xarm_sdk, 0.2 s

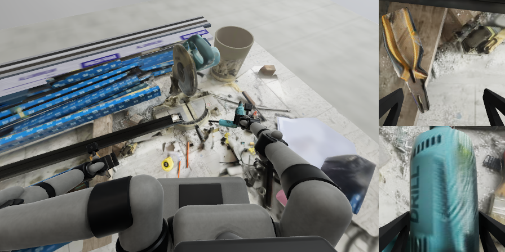R 581 -316 87, 62 -12 -78, -20 -98 -1, 72. L 271 478 164, 38 19 -91, 44 -90 0, 89. Camera 57 79 946, 48 -4 -88, -2 -100 3
right.set_servo_cartesian([580.7, -316.3, 87.3, -179.4, -38.9, -11.9])
right.set_gripper_position(684)
left.set_servo_cartesian([271.4, 478.0, 163.5, 180.0, -24.9, 26.4])
left.set_gripper_position(836)

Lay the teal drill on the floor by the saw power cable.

right.set_servo_cartesian([576.6, -318.8, 67.8, -180.0, -38.9, -11.4])
right.set_gripper_position(301)
left.set_servo_cartesian([271.6, 478.3, 163.6, 180.0, -24.9, 26.4])
left.set_gripper_position(848)
